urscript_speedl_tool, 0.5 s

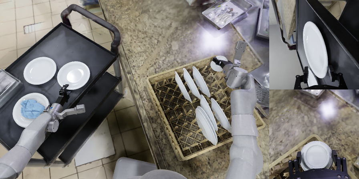R 501 842 568, 19 60 78, 96 3 -26, 71. L -392 931 424, 9 41 91, -3 91 -41, 48. Camera 1026, 0 91 42, 100 0 0

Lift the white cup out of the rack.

speedl(in_tool([0.069, -0.177, -0.061, 0.54, 0.23, 0.31]), a=5) # right
rq_move(146) # right
speedl(in_tool([0.000, 0.000, 0.000, 0.00, 0.00, 0.00]), a=5) # left
rq_move(81) # left
